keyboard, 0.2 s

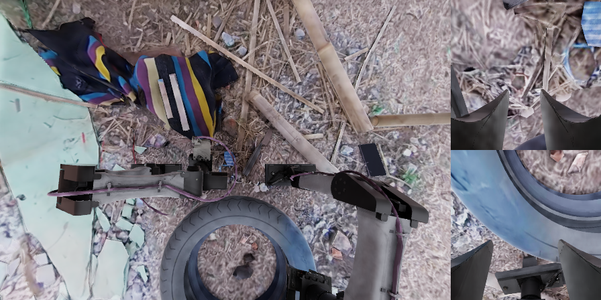R 240 554 -350, -7 94 -33, -97 1 24, 73. L -91 711 -29, -1 93 37, 100 3 -6, 34. Camera 854, 1 100 7, 100 -1 0

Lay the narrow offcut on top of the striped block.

R> x1 L> d11 f12 s20 k1 e1
